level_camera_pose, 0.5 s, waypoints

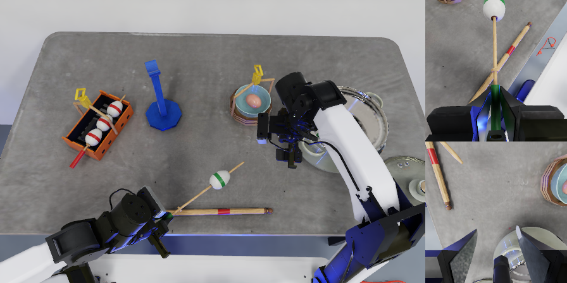R 194 680 334, -3 100 8, 11 -7 99, 57. L -96 720 158, 50 78 37, 60 0 -80, 13. Camera 852, 2 89 45, 100 -2 0
R548670333497600508511493599057 L476680289550578537560500420013

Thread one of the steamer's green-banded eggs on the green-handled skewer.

R561671341489599508535497594058 L476680290550578537560500420000
